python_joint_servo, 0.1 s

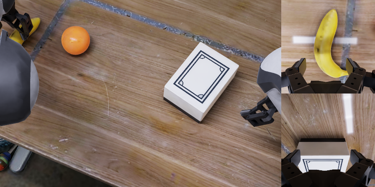R joints 5 15 6 -125 43 145 35, 570 -79 147, 11 45 -88, -97 25 1, 85. L joints 9 33 22 -107 -16 136 -6, 550 559 78, -3 -1 -100, 1 -100 1, 70. Camera 106 7 1046, 38 16 -91, 39 -92 0
right.servo_j([0.086, 0.270, 0.107, -2.186, 0.757, 2.524, 0.617])
right.gripper.move(0.085)
left.servo_j([0.150, 0.578, 0.381, -1.869, -0.283, 2.367, -0.109])
left.gripper.move(0.070)

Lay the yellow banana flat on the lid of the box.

left.servo_j([0.200, 0.674, 0.329, -1.836, -0.340, 2.450, -0.066])
